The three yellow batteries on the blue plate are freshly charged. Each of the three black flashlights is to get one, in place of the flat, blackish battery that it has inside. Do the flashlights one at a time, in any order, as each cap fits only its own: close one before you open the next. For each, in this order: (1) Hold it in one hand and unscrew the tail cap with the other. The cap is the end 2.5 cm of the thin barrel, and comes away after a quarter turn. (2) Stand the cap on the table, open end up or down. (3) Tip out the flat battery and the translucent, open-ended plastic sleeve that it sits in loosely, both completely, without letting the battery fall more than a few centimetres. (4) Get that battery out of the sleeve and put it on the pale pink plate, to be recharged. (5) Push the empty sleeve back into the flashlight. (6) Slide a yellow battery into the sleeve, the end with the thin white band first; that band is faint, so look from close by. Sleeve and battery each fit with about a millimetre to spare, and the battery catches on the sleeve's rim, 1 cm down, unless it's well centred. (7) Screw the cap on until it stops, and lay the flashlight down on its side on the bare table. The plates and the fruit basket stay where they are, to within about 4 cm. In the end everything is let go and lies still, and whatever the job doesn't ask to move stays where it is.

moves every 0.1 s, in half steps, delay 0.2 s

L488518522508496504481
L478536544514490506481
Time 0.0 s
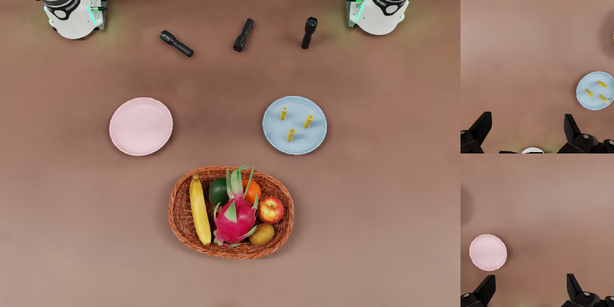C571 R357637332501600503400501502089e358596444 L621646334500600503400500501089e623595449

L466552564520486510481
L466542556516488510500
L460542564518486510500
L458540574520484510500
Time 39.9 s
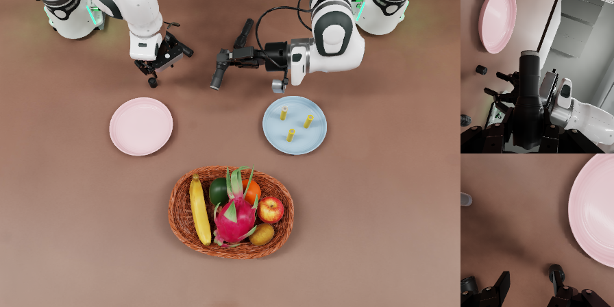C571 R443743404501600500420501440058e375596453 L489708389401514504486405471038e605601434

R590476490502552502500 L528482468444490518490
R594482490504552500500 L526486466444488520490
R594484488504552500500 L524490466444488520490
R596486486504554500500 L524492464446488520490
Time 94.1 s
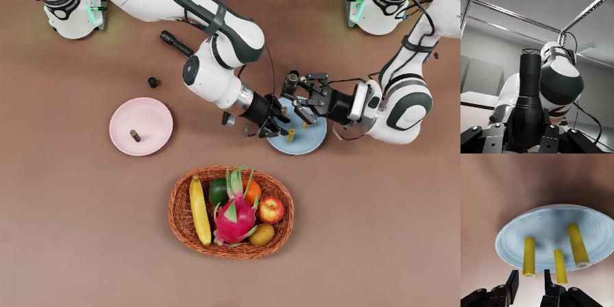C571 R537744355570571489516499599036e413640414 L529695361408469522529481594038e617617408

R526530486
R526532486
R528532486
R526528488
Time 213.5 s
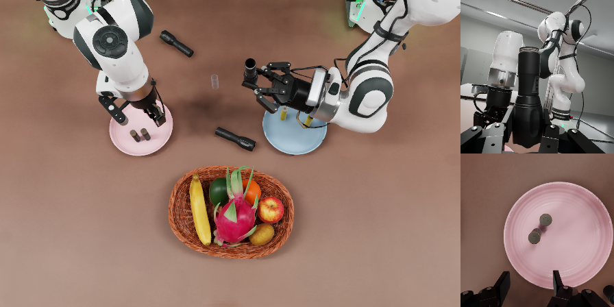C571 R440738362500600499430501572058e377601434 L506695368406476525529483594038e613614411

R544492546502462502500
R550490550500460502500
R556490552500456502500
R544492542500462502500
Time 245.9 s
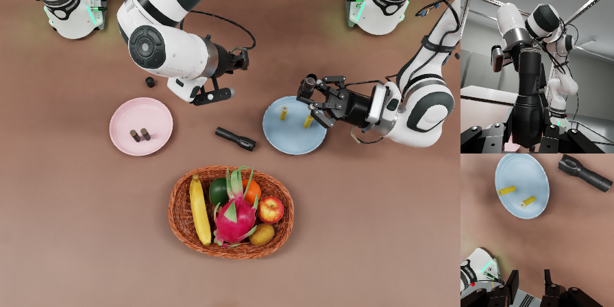C571 R502698376544581539411546504036e386609424 L539694358406474523529482594038e625615409

R548546498522554504500 L498504502
R548544498524552504500
R546544496524552504500
R546544494524552504500
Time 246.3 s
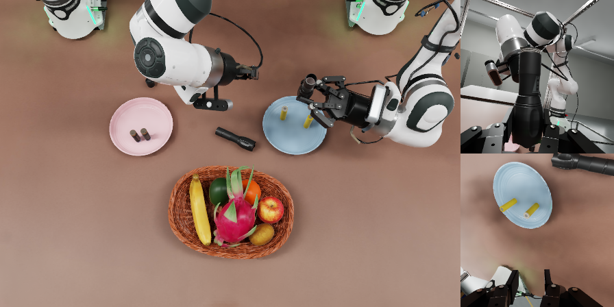C571 R510705375554577535416544532036e388611423 L539694358406474524529481594038e625615409

R546544494522554504500
R548544494522554504500
R548544496522554504500
R546544496522552504500
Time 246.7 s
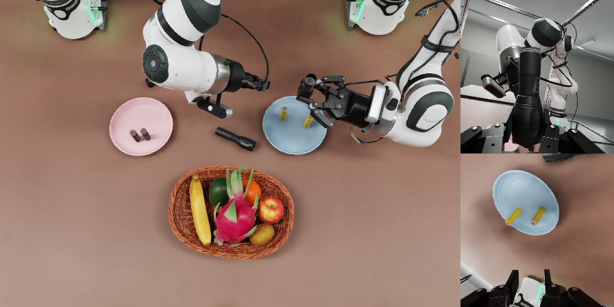C571 R518710372562573528428538558036e392614420 L539695358406474523529481594038e625615409

R546542496522552504500
R546542492522552504500
R550540490522554502500
R554538488522554502500
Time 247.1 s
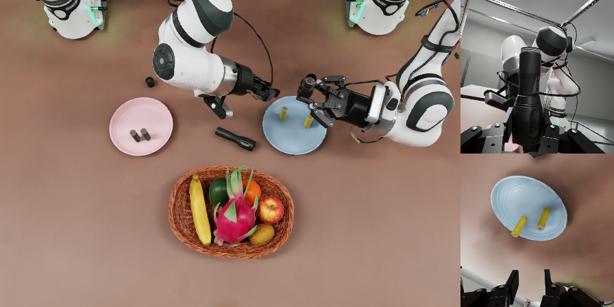C571 R525717371567571519446530579036e396618420 L539695358406474523529481594038e625615409

R556538486524552500500
R558540486524552500500
R560540482522552500500
R560540482522554500500
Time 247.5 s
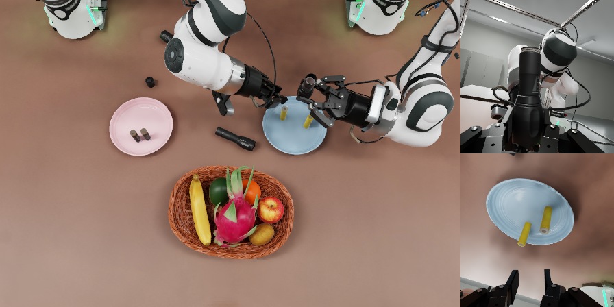C571 R532722369571570509469520593036e402622420 L539695358406474523529481594038e625615409

R560540484522554500500
R558538486520552500500
R544528488514538500500
R536526488510528498500
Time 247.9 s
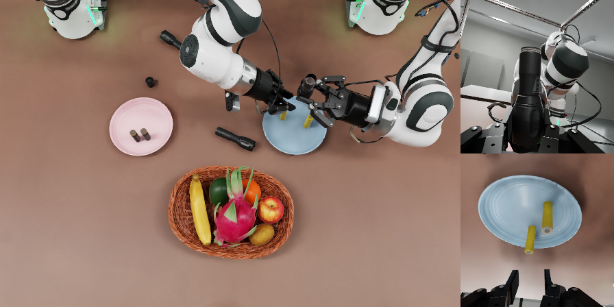C571 R540729367571570499494508599036e409629420 L539695358406474523529481594038e625615409

R528522488506520498500
R522520486504516498500
R520518488504514500500 L500498498
R520516492502512500500 L500498498
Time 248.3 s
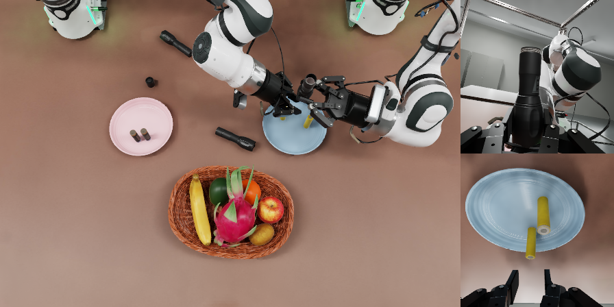C571 R545734367570571493507503600036e415634422 L539695358406474523529481594038e625615409

R520514496502510500500 L500498498
R520512498502510500500 L500498498
R518512496502510500500 L500498498
R514510496500510500500 L500498498
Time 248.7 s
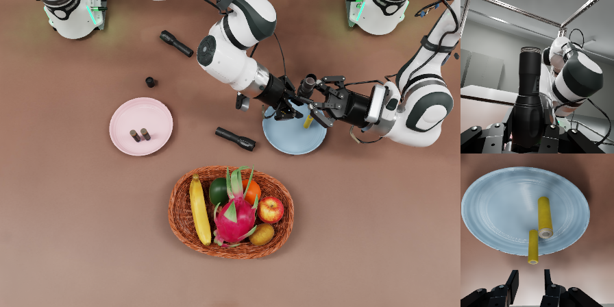C571 R547737366570571492511500599036e418637422 L539695358406474523529481594038e625615409

R512506496498508500500 L500498498
R508502498 L500498498
R506498498
R504496498
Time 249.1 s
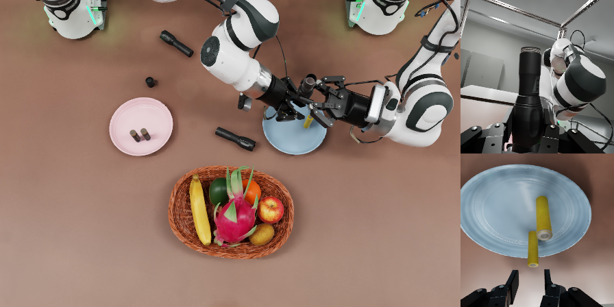C571 R548739365570571490514499599036e419639423 L539695358406474523529481594038e625615409

R504496498
R504496500
hold
hold
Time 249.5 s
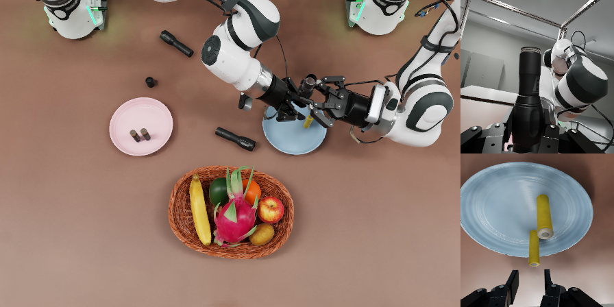C571 R549738365570571489515500599036e420640424 L539695358406474523528481594038e625615409

hold
hold
hold
hold
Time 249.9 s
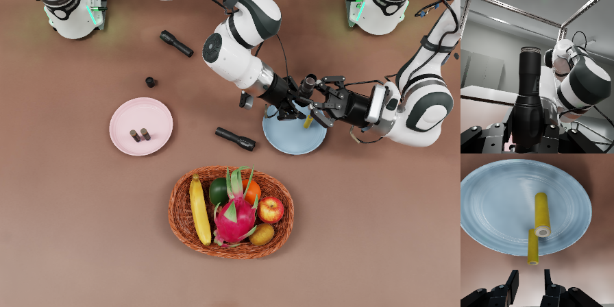C571 R549738365569571488516500599036e421640424 L539695358406474523528481594038e625615409

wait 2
R510518500
R520530498
R526540498
R524534498
R524532498
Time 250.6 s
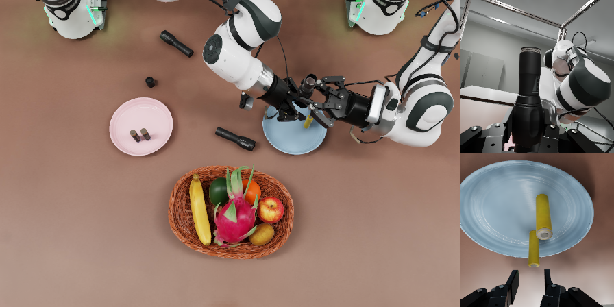C571 R550740365569571488517500599036e421641424 L539695358406474523528482594038e625615409

R522526496
R516516496
R516514496
R514514498
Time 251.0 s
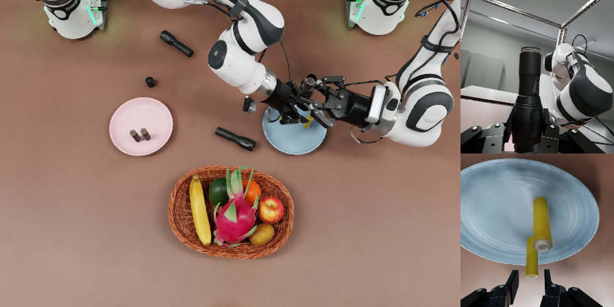C571 R552745365569571488517500599036e423646424 L539695358406474523528482594038e625615409

R514514498
R514518498
R514520498
R514520498
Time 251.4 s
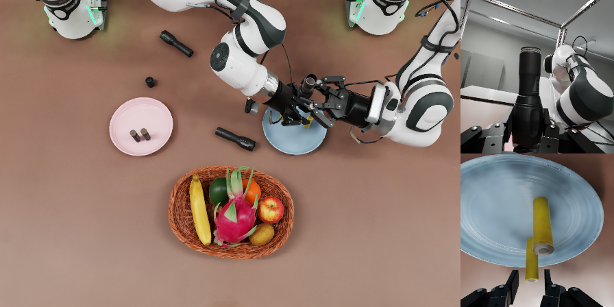C571 R553746365570571488517500599036e425649424 L539695358406474523528482594038e625615409

R512516498
R510510498
R508504498
R506502500
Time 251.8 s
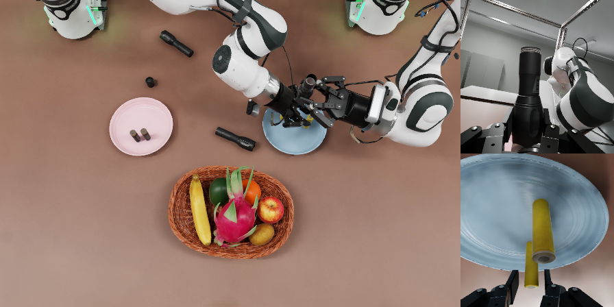C571 R555749364570571488517500598036e425651424 L539695358406474523528482594038e625615409

R506502500
R504502502
R504502502
hold
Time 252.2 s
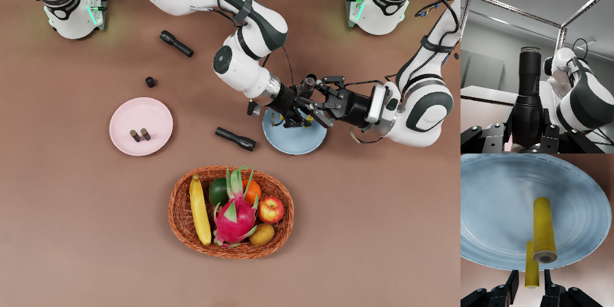C571 R555749364570571488517500599036e426652424 L539695358406474523528482594038e625615409

hold
hold
hold
hold
